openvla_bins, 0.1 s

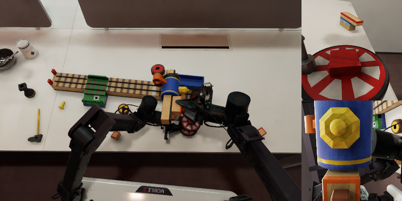R 98 18 692, -91 -23 35, 16 59 79, 31. L 145 100 860, 97 22 11, -12 82 -55, 31. Camera 878, 0 -44 -90

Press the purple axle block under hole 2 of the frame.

130 129 128 129 127 127 0 123 132 126 123 130 133 0
